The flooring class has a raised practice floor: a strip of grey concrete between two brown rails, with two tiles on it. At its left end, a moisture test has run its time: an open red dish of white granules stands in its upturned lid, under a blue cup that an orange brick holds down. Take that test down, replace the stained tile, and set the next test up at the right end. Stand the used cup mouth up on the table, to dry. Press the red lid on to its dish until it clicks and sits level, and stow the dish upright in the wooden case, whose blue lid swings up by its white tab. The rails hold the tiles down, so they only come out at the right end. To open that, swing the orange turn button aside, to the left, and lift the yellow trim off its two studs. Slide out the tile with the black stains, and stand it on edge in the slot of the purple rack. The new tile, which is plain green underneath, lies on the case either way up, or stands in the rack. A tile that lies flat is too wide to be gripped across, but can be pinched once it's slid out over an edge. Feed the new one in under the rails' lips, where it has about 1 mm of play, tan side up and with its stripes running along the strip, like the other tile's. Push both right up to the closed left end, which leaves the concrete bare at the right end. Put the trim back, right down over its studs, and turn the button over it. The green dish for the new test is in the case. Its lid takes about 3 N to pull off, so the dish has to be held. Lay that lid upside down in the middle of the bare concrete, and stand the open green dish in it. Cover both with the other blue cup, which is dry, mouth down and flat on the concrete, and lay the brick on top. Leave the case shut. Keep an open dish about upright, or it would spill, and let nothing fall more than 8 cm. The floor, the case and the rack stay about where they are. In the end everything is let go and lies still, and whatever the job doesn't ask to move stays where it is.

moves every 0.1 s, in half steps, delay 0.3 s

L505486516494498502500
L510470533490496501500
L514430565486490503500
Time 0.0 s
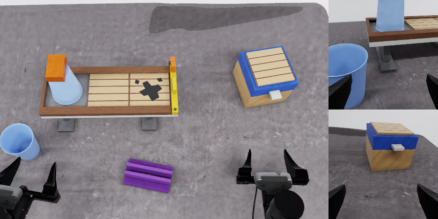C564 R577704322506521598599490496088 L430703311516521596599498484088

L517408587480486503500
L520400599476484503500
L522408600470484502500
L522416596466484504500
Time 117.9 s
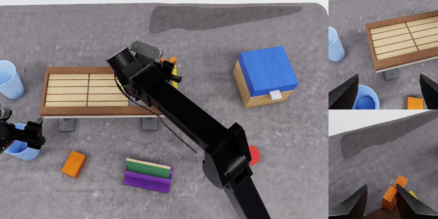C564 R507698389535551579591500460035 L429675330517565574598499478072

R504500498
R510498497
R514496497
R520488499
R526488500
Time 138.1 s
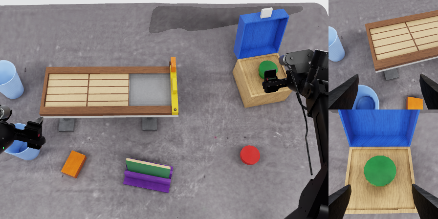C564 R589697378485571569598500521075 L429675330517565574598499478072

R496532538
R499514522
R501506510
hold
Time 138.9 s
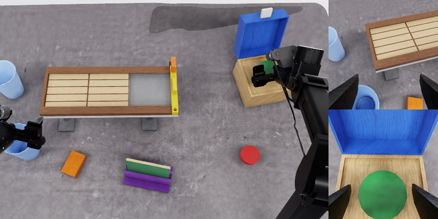C564 R586707388484571569598500522075 L429675330517565574598499478072

R500500500500500500467
R500500500500500500467
R500500500500500500479
R500500500500500500488
R500500500500500500488
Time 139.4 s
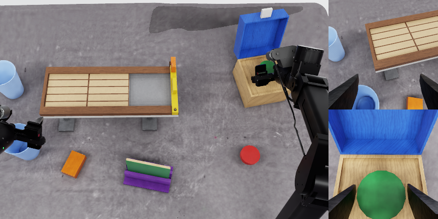C564 R586707389485571569598500521063 L429675330517565574598499478072

R500500500500500500488
R496480494 L515508517506512498492
R495460488 L532514532510526499492
R461444482500492500490 L562528562518552493495
R427438480502486500490 L583534583527572490500
R391442475500482502490 L598538594529584484500
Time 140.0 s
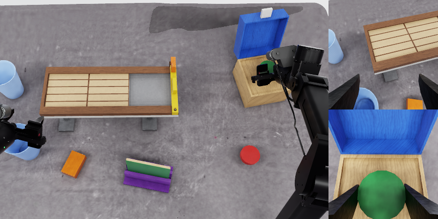C564 R586706388485571569598500521055 L430676332521563575597499474067

R381444475500482502490 L602532594533586482500
R375444476500480500490 L593522584529580480500
R373444476500480500490 L584516573527572480500
R369446474500480500490 L561510550519554485500
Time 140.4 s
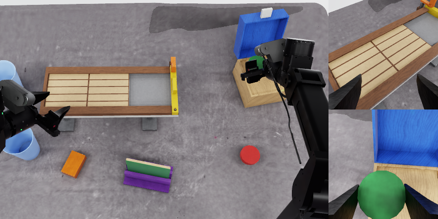C564 R571695385479571567595500530055 L445685347556552564577496436064

R369448474498480500490 L544510531513538489500
R367460474498480500490 L523500513506520494500
R365474474498480500490 L512500501502510496500
R363496472498478500490 L504498496
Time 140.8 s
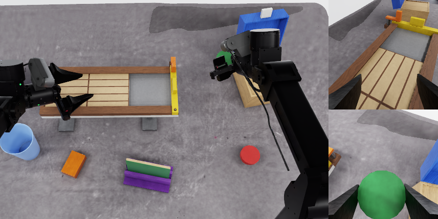C564 R546685381469571564590499544055 L458690361583537543546499411064

R363502474498478500490
R363514478500480500490
R363522478500480500490
R363526480500480500490
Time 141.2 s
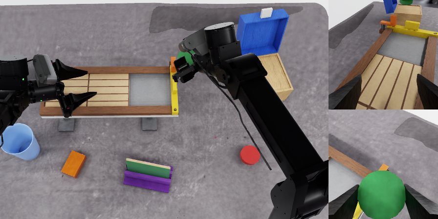C564 R519680376460571558582500557055 L460690362586535539541500409064

R365522482502480502490
R379520483502482502490
R391518483502484500490
R425512489502488500490
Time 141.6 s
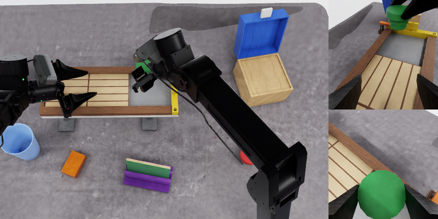C564 R491685371452572550573500569055 L460690361586534538540500408064

R448510493500492500490
R478504499
R496500502
hold
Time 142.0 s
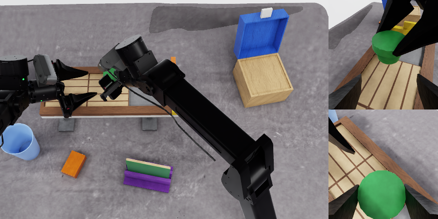C564 R472689368446571545565500576055 L460690361586534538540500408064

hold
hold
hold
L515510509
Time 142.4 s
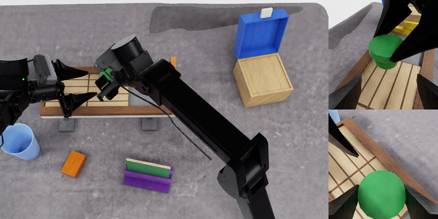C564 R471690368446571545564500577055 L460690361586534538540500408064

L533520518
L549526525
L554524531
L544516529
L537512522
L517504515
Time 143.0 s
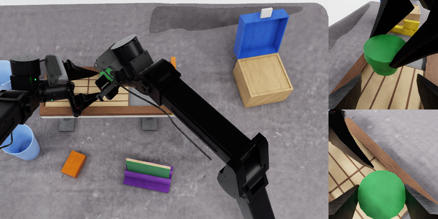C564 R471689368446571545564500577055 L467694364587534536538500408064

L506502508
L498500506
L498502506
L498500506
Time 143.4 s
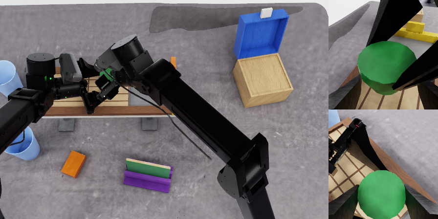C564 R471689368446571545564500577055 L473696367587534536539500408064

L498500504
hold
L500500502500498500463
L500500500500500500463
L500500500500500500477
